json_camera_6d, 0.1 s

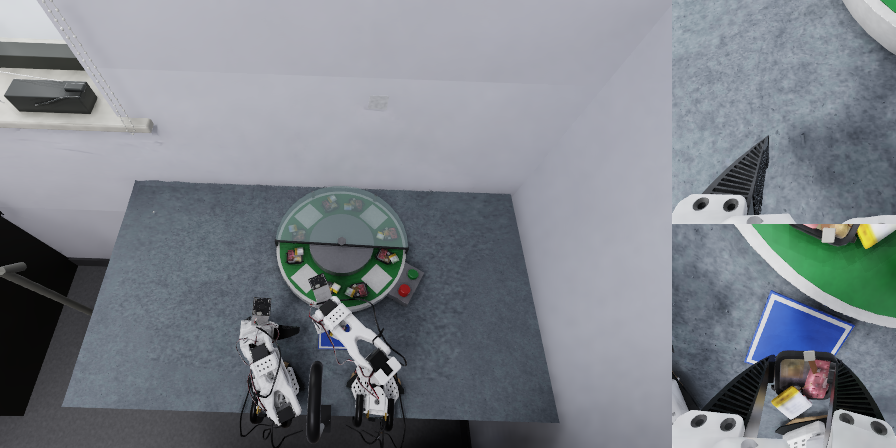R -7 237 906, 1 45 89, 94 -31 14, 41. L -190 235 925, -27 -15 95, 95 9 28, 113. Camera 974, 2 -46 -89
{"right": {"position": [-0.007, 0.237, 0.906], "rotation": [-0.339, -0.838, 0.427, 0.941, -0.308, 0.143], "gripper": 0.041}, "left": {"position": [-0.190, 0.235, 0.925], "rotation": [0.128, -0.984, -0.124, 0.955, 0.089, 0.285], "gripper": 0.113}}

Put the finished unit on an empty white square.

{"right": {"position": [-0.007, 0.237, 0.906], "rotation": [-0.339, -0.839, 0.426, 0.941, -0.308, 0.143], "gripper": 0.029}, "left": {"position": [-0.190, 0.235, 0.925], "rotation": [0.128, -0.984, -0.122, 0.955, 0.089, 0.284], "gripper": 0.113}}
